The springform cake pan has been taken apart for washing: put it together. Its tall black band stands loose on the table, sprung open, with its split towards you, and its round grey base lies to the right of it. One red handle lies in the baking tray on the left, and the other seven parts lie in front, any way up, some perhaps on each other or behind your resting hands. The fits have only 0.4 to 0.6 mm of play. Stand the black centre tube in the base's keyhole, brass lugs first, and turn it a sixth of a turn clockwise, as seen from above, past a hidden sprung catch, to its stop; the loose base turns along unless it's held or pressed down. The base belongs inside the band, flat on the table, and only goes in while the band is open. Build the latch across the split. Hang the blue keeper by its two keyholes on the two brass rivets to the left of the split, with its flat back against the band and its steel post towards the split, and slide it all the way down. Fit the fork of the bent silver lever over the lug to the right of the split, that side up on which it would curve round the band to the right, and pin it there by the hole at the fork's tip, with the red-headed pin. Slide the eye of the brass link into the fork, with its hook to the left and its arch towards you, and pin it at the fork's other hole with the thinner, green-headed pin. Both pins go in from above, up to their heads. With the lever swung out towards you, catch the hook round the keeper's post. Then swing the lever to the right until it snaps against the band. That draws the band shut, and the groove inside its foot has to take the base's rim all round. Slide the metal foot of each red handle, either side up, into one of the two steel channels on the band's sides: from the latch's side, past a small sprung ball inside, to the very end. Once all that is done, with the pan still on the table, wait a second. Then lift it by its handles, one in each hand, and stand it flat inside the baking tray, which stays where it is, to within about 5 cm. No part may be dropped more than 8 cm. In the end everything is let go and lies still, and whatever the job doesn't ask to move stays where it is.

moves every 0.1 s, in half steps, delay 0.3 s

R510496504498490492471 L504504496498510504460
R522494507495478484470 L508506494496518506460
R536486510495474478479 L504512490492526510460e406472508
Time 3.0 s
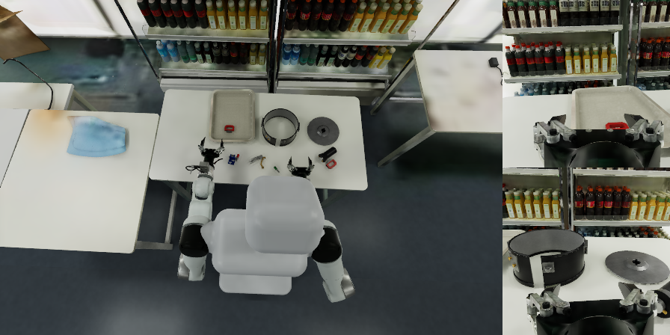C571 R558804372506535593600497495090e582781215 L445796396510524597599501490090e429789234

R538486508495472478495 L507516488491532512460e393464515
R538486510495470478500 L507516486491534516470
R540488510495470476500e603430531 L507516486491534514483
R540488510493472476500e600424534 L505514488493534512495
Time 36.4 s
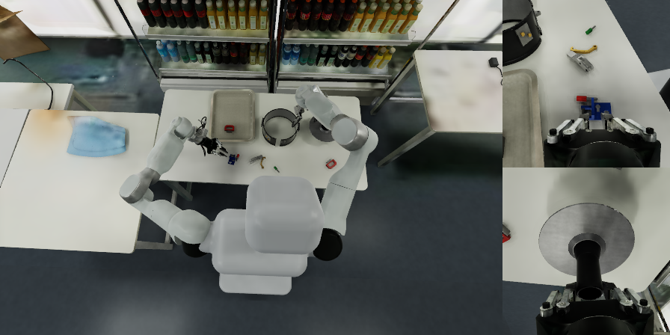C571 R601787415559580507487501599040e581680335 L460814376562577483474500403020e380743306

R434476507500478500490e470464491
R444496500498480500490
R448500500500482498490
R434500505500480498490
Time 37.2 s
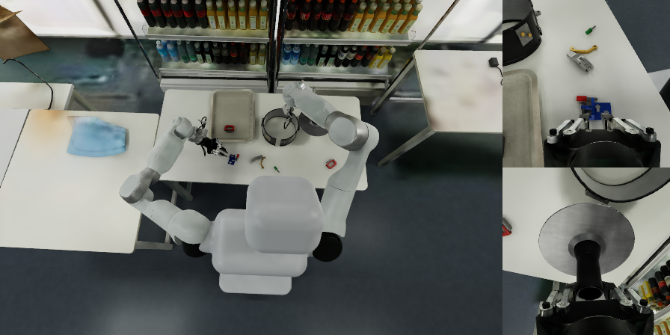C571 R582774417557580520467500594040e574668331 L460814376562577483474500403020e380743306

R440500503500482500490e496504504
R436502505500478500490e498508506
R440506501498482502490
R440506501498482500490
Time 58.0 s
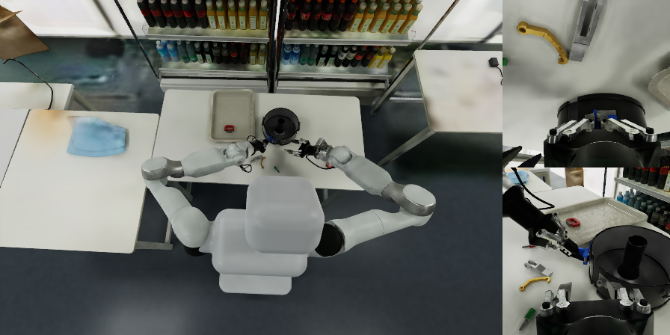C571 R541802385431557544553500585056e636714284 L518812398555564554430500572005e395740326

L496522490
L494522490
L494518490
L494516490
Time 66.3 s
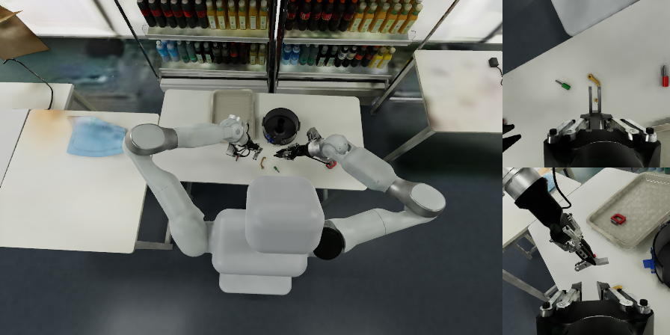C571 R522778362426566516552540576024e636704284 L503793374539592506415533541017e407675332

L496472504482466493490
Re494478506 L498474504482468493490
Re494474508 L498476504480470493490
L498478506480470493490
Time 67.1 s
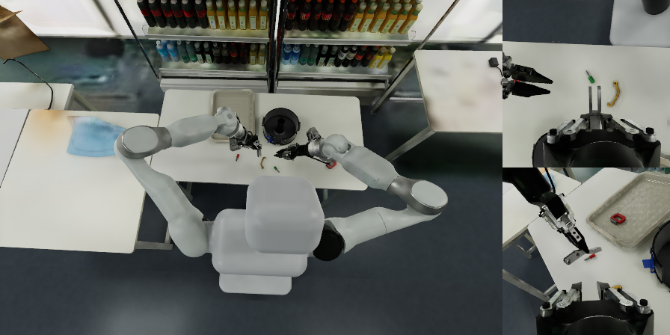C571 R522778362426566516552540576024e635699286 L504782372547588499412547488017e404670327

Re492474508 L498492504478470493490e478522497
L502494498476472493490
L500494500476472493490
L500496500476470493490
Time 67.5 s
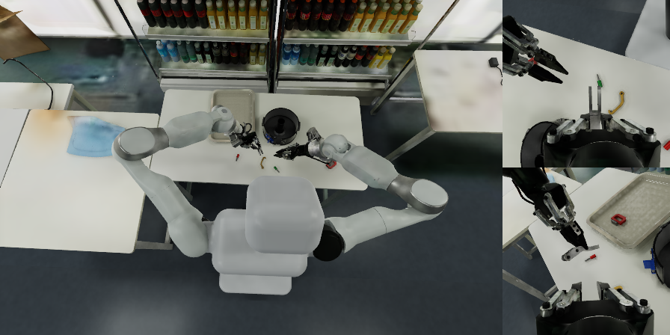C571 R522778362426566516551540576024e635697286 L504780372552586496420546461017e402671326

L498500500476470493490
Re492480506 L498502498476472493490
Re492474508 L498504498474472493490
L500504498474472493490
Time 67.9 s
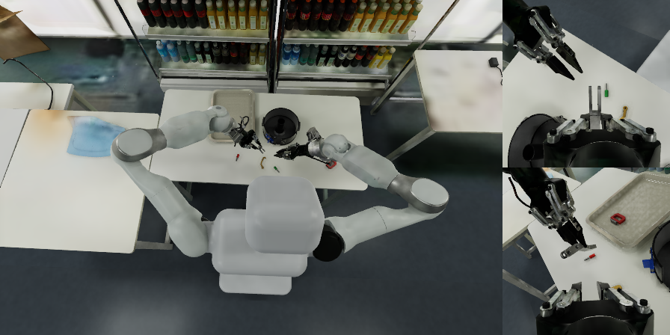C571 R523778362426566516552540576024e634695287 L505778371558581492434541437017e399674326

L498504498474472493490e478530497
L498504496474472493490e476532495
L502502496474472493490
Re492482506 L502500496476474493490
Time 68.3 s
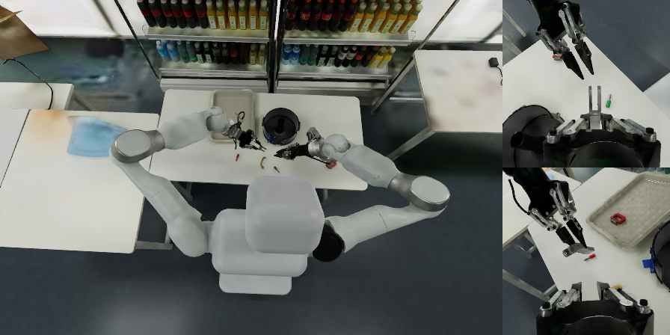C571 R522778362426566516552540576024e633692287 L505778370564576490450531419017e397677326

Re492482506 L500502496486486495490
L498502498496496498490
hold
hold
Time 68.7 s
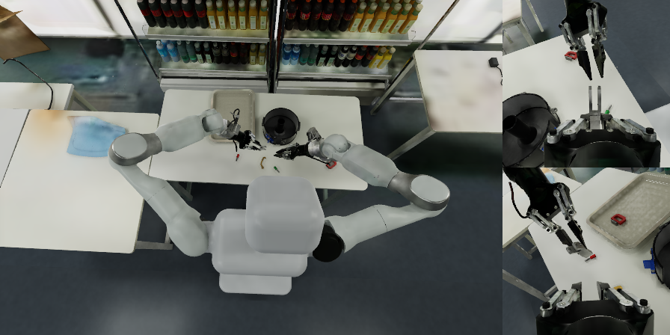C571 R522778362426566516551540576024e633691288 L506778369569572489468517407017e393681325

hold
L502500500488488497490
L502500498478476493490
L500504498476472493490
L502502496474472493490
Re492482506 L502502494474472493490
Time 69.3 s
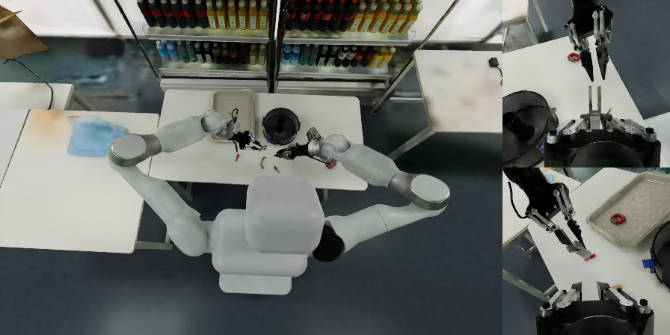C571 R522778362426566516552540576024e632690288 L506777369571569490475512404017e392682324

Re492480506 L502502494476474493490
L502502494474474491490e475530487
L502502494474472491490e475532485
L502502494474472493490
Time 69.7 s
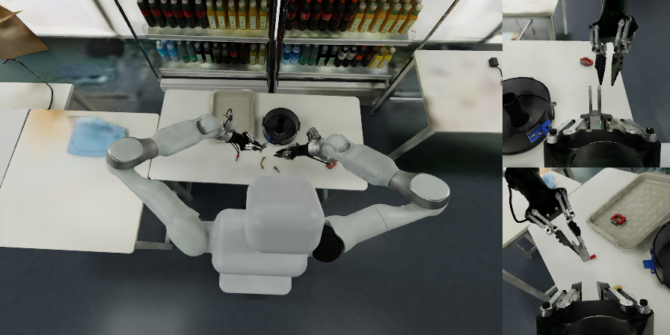C571 R522778362426566516551540576024e632689288 L507777369577564493495494400017e389686322

L504502492476474493490
Re494486506 L504502494476474491490
Re492484506 L502504492474474491490
L504502494474472493490
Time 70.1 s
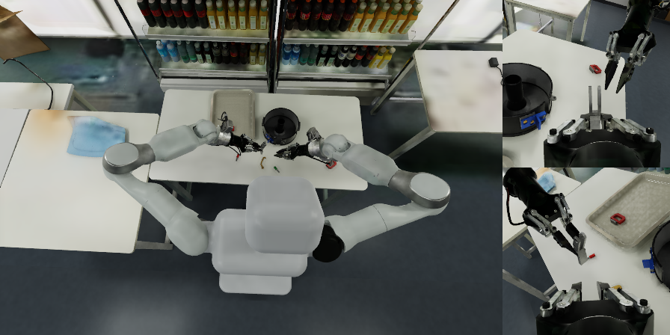C571 R523778362426566516552540576024e631687289 L507777368581558498515475404017e384690319

L504502494474472493490
L504502492474474491490e479526481
L502504492474474491490e479528481
L504502492474474491490
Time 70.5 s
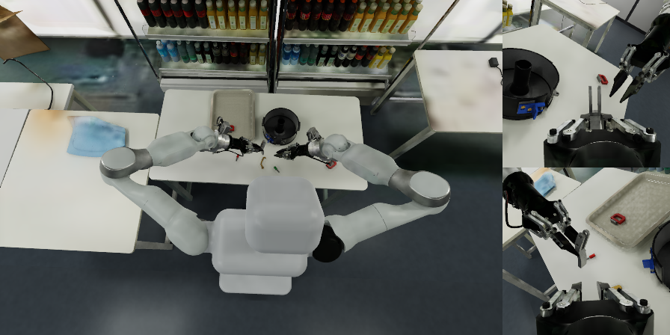C571 R523778362426566516552540576024e630685289 L508777368584554504532457416017e381694316

L504502492476474491490
Re494488504 L504502492476474491490
Re492486506 L504502492474474491490
L504502494474476491490
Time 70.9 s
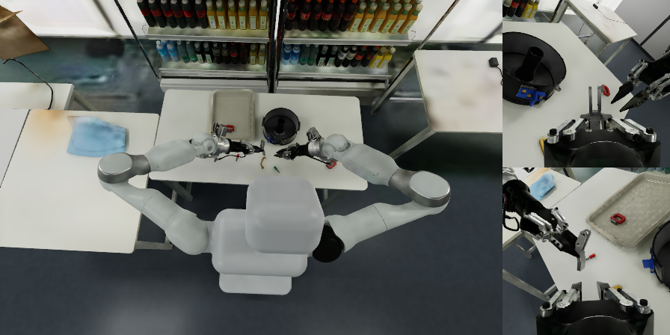C571 R523778362426566516552540576024e630685289 L509776368586550512544440433017e378698313

L504504494473474489490
L502506494475474489490e487526485
L504508492473476489490e487526485
L504504494473476487490
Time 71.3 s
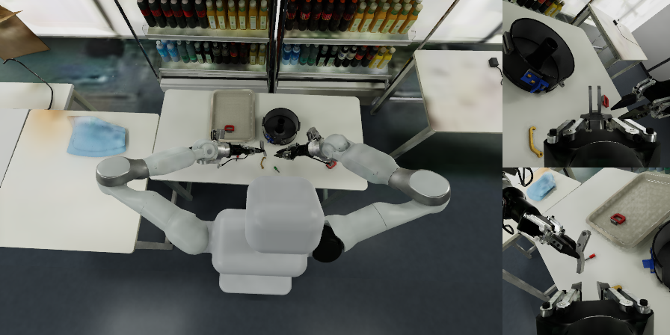C571 R522778362426566516552540576024e630684290 L510776367586547519550426456017e376700311

L504506494475476487490
L504510494475476485490
L504510492473476485490
L502510492473476483490
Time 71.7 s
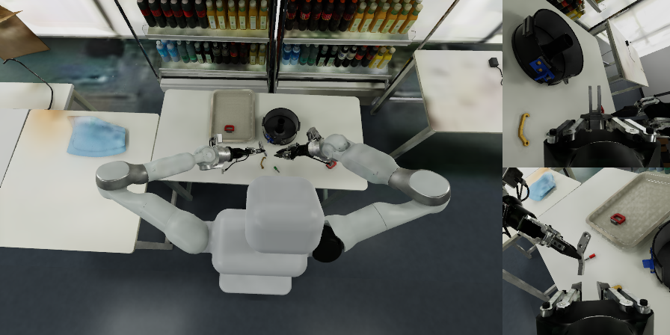C571 R523778362426566516552540576024e630684290 L510777367586544527550415480017e374704308

L504512494475478483490
L504514494475478481490e493540486
Re494490504 L504514494475478481490e491546484
Re494490504 L502514494475478479490
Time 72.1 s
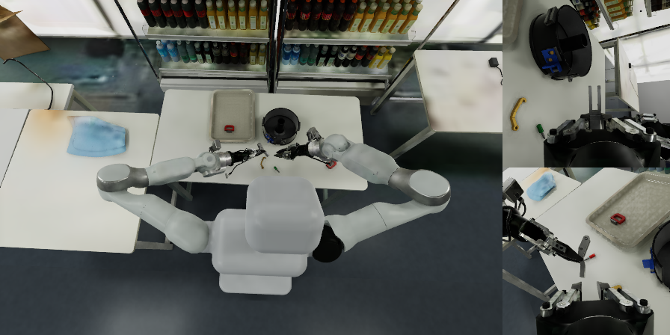C571 R523778362426566516552540576024e630683290 L511779367585540535541409505017e373708307

L504512494475478479490
L502514494477478483490
L502512494479480483490
L502506496487490489490
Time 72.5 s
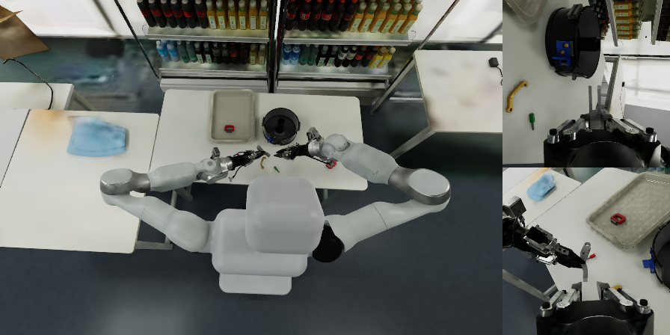C571 R522778362426566516552540576024e629682290 L511781367584535542525407527017e372716304

L500504500496496496490
hold
hold
hold
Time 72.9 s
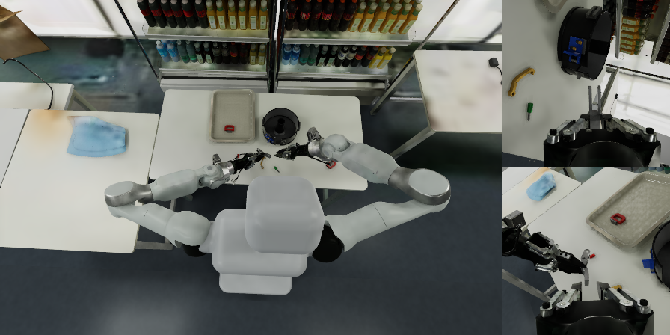C571 R523778362426566516552540576024e629682290 L512783366582532546513409539017e370729297

hold
R486514501498500500500
R474524501
R476524501
R480518501
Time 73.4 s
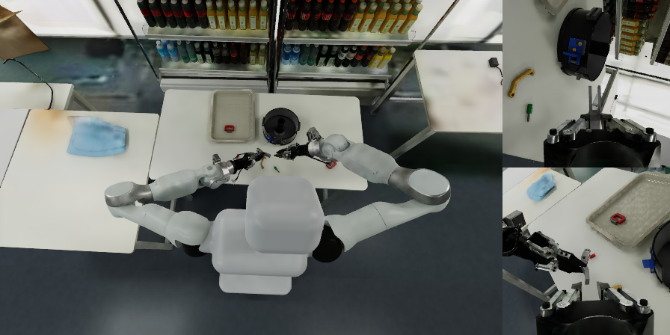C571 R522779362426566515552540576024e629682291 L511783366582532547513409539017e370730297

R482516503
R484514503
R488510503498500500500
R490510502
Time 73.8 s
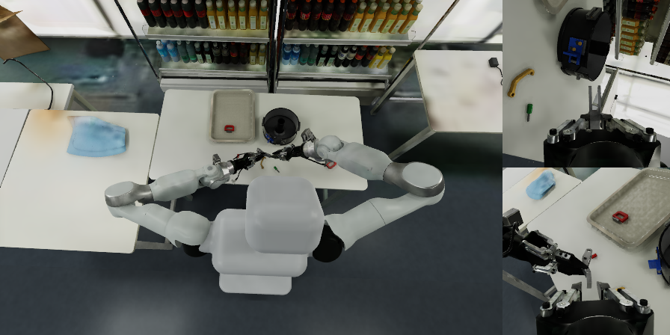C571 R518783363426566515552541576024e626682296 L511783366582532547513409539017e370730297

R490510504
R490510504
R490508504
R494506502500500500476
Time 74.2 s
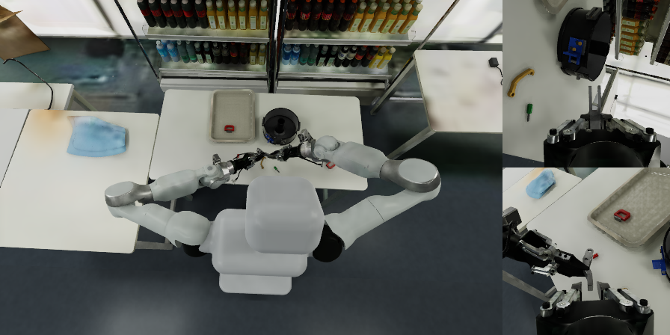C571 R515785363426566514551541575024e624682300 L511783366582532547513409539017e370730297

R496502502500500500476
R498500502500500500486
R498498500500500500494
R498498500500500500494
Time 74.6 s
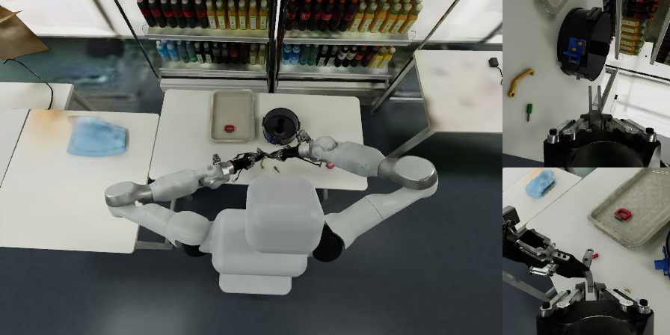C571 R514786363426566514551541575011e623683302 L511783366582532547513409539017e370730297

R498498500500500500494
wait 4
L500500498500500500517
L500500498500500500517
L500500500500500500515
L500500500500500500505
hold
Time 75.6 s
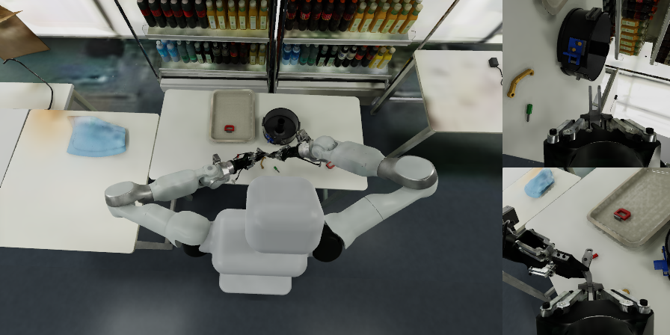C571 R514786363426566514552541575008e623683302 L511783366582532547513409539023e370730297

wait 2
L486496493
L473490485
L467488483
L473488485
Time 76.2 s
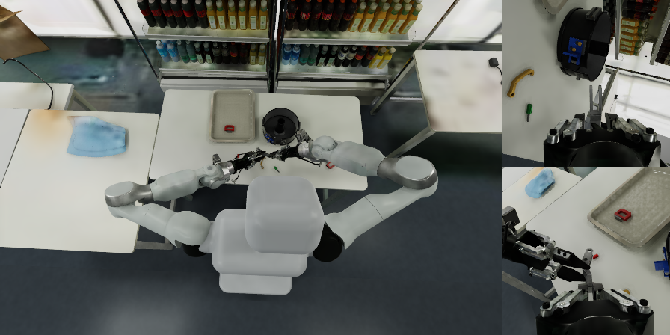C571 R513786363426566514551541575008e623683302 L511783366582532547513409539033e370729296

L477490489e488496464
L484490491e491502468
L486494493
L488494493
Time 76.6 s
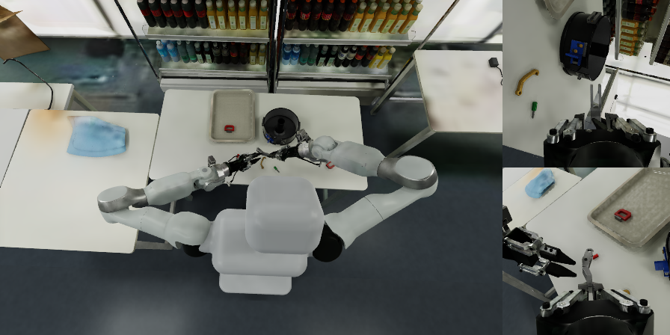C571 R513786363426566514551541575008e623683302 L506781363582532547513409539033e367726290

L486494493
L486492493
L488494495
L492496496
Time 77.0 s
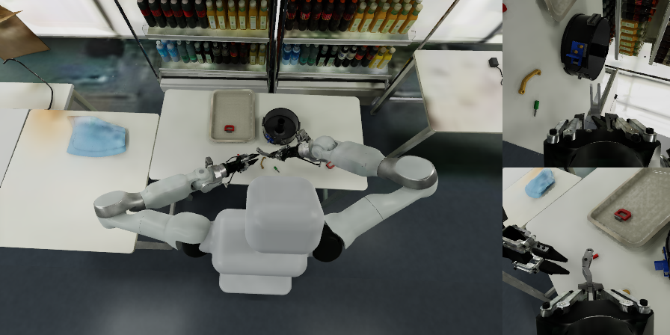C571 R513786363426566514552541575008e623683302 L503780361582532547513409539033e365725286

L496496498
L498498500
hold
hold
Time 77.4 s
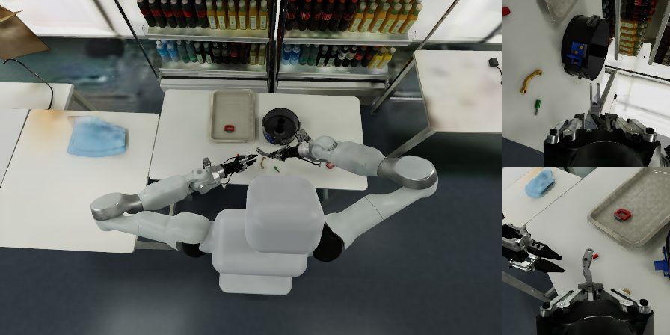C571 R513786363426566514552541575008e624683301 L501779360582532547513409539033e365723284

R522490509508508496494 L504502504508504506500
R547480516516516491494 L506506506517506511500
R561476517520522489494 L510512510521508515500
R563478517521522487494 L512514509525510517500
R536486506514514491494 L508508508517506511500
R532512505512512493494 L506510506515506511500
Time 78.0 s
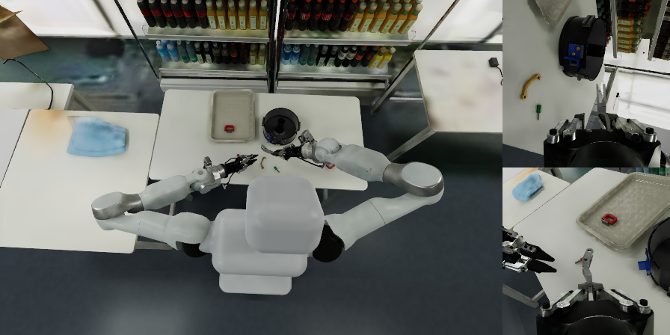C571 R520784367431568525559533573008e627683295 L502780361582533547520407531033e365724285

R547536512514516491494 L508512508519508515500
R544538508512516493494 L510510508517508511500e506518508
R532546505510512494494 L508508508517508511500e506518506
R530560505510512494494 L506512508517506513500
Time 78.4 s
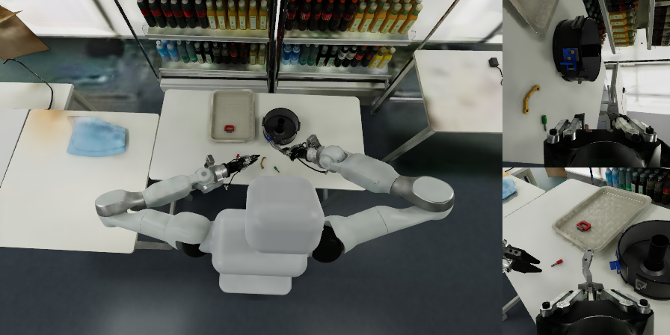C571 R530784370440569542570520569008e632685285 L504782362581535547531406517033e366726288

R532570503508512494494 L510510508519506513500
R518546495502506496494 L508506504510504508500
R520546501504506496494 L506508504510506508500
R529554511510510496494 L506510508517508511500
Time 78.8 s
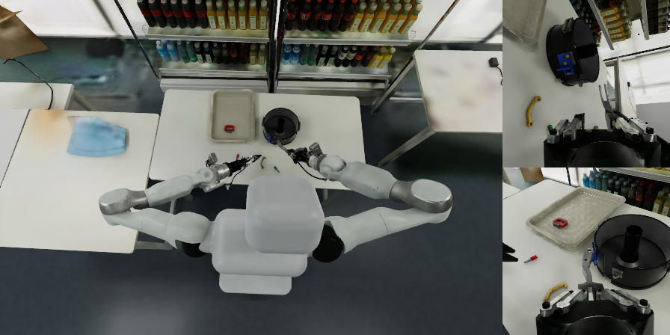C571 R538794373448567553577510563008e634690284 L506784363580536547540408502033e367729290

R532568503506512494494 L508512508519508513500
R528564501506510494494 L510512510523508517500
R526558503506508494494 L513514511527510519500
R516534501502504498494 L515516511527512519500
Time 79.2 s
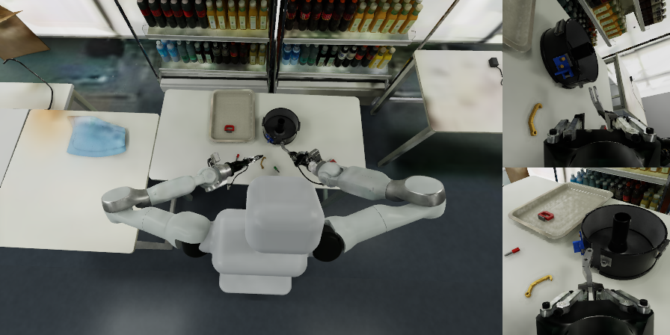C571 R543804375454565560581504558008e633694289 L507786364580537547546412491033e369731292

R504512502e502512500 L513518511527510521500
L515516511527510521500
L516514509527512519500
L515516511527512519500
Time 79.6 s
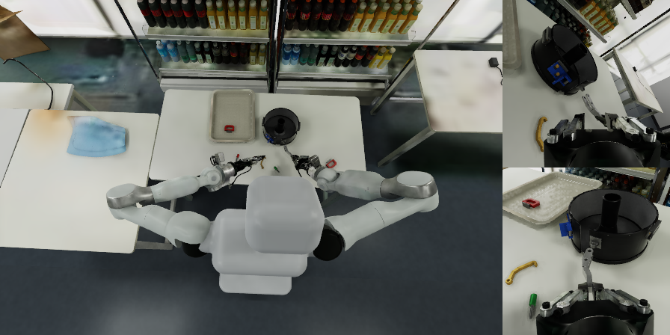C571 R547813375458565564584501555008e632697294 L510790365578539549557423471033e371733296

L513518511527512521500
L512518509527512521500e515520513
L512518509529512521500e515520513
L512520509527510519500
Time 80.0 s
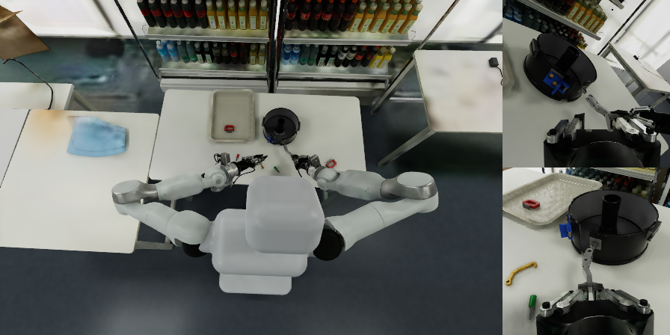C571 R547813375458565564584501555008e632698293 L513793367577540550563440451033e374735300

L514520509527510519500
L515518511527512521500
L512516509525512519500
L506510508517506511500
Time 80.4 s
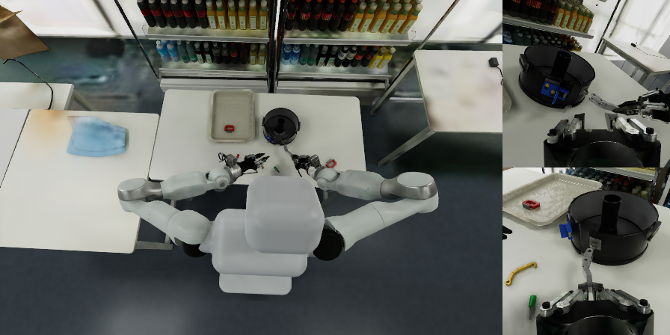C571 R547813375458565564584501555008e632698293 L515797369575540552566462435033e376738303

L506510506512504509500
L508510508517506511500
L508510508519508513500
L504508506510504510500
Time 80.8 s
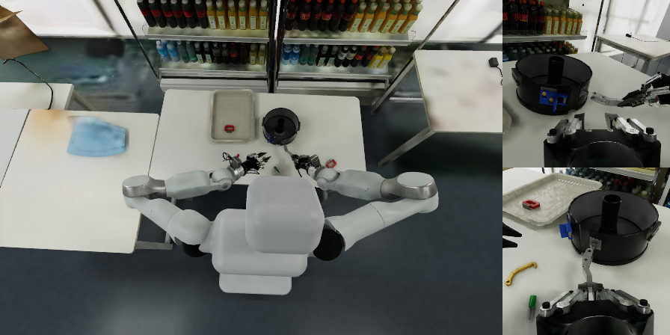C571 R547813375458565564584501555008e632698293 L517800370574541554565480426033e379740307

L504506506510504510500
L508508508517506511500
L506506506510504508500e506510504
L502504502
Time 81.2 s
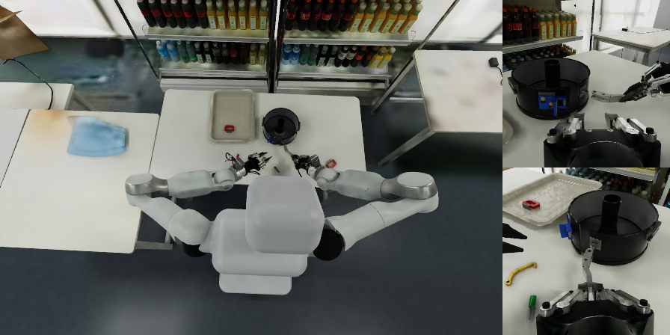C571 R547813375458565564584501555008e632698293 L519802371573541555562493422033e381741309

hold
hold
hold
hold
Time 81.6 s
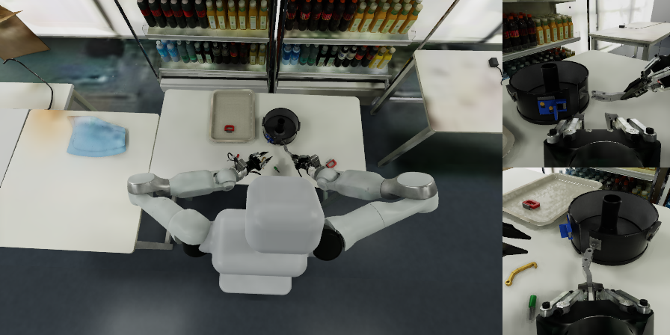C571 R547813375458565564584501555008e632698293 L520803372573541556561500421033e382742310

R498500508
R499502514
R499502512
R498500510
R496500510
R497500512
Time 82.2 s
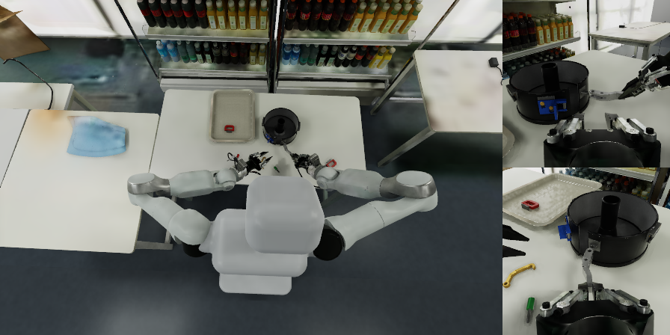C571 R547813377458565564584500555008e631698294 L520803372573541556561500421033e382742310

R497500512
R497500512
R497500512
R498500508
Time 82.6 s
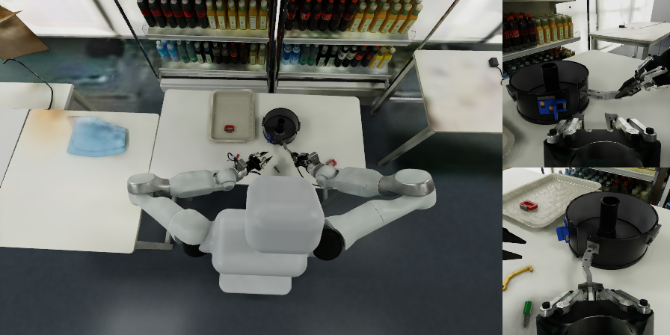C571 R547813379458565564584501555008e631698296 L520803372573541556561500421033e382742310

hold
hold
hold
R498500500502500500514 L476506499494492504489
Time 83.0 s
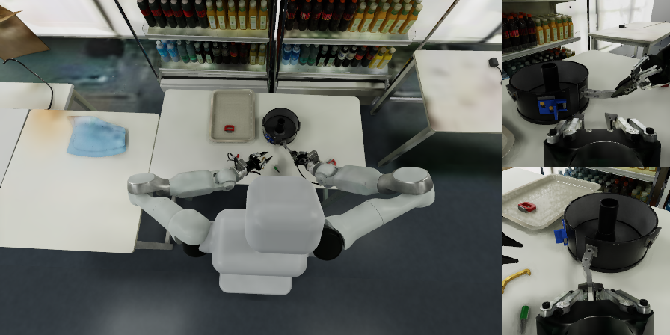C571 R546813381458565564584500555008e630698298 L520803372573541556561500421033e382742310

R498500500502498500514 L454510496486484511489
R506488490500500500511 L438512491481480513492
R511474483 L435508489481478513500
R507480488 L460500498490486508500
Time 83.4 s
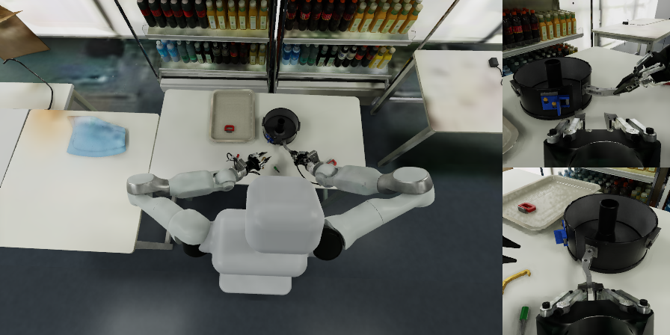C571 R546813381458564564584500555013e630698297 L516804372569545557564499423027e381741309

R507478486 L462498496490486508500
R511474479 L440508495483478513500
R507480488 L460500496488486509500e489498484
R500492496 L462500498490488508500e491502484
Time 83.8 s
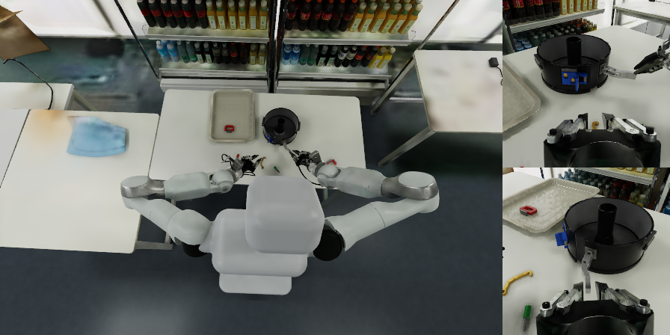C571 R548809379458564564584500555020e632697292 L505807370557557559574496432023e378739306

L440512493483480513500
R500502496 L458506496488486509500
R502502498 L460502498488486509500
L442508495483480513500
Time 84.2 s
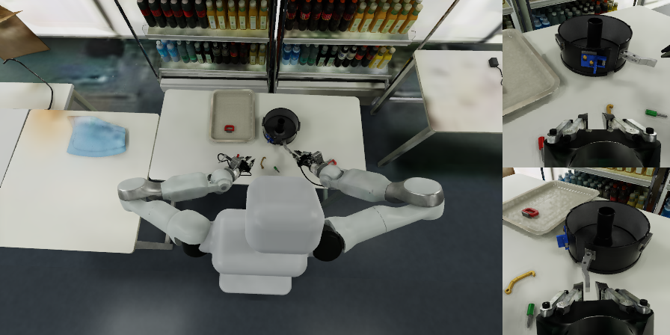C571 R549806377458564564584500555020e634696287 L495809369545568558582496443023e376738303

L458500500490486508500
L466500502492488506500
L460506496490486508500
L462502500492488508500
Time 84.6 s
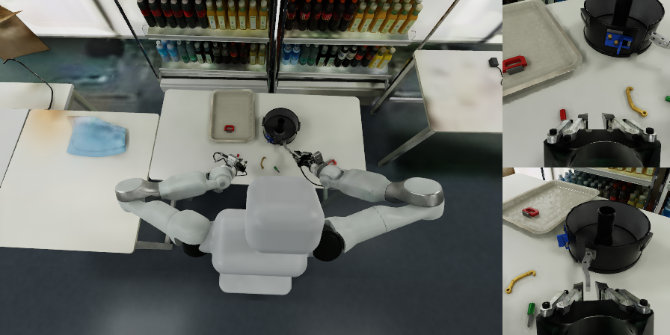C571 R549806377458564564584500555020e634696287 L485812368533577555588496453023e375737303

L470502499492490506500
L474500501494492506500
L478500503496492504500e500484510
L482500503496494504500e500482510
